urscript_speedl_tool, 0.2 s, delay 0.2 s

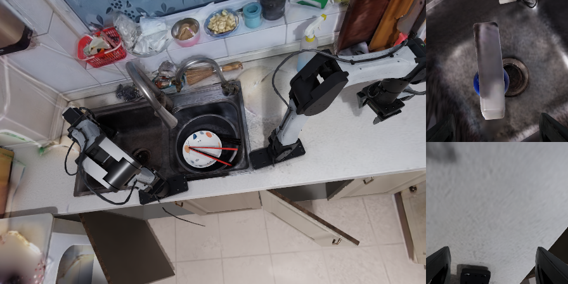R 343 788 395, -9 99 -5, 41 -1 -91, 65. L -621 826 388, -34 93 16, 45 1 89, 65. Camera 928, -19 90 39, 98 21 0

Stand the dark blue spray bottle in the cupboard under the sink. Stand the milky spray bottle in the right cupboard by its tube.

speedl(in_tool([-0.006, -0.111, -0.027, 0.03, 0.26, -0.15]), a=5) # right
rq_move(83) # right
speedl(in_tool([0.000, 0.000, 0.000, 0.00, 0.00, 0.00]), a=5) # left
rq_move(84) # left
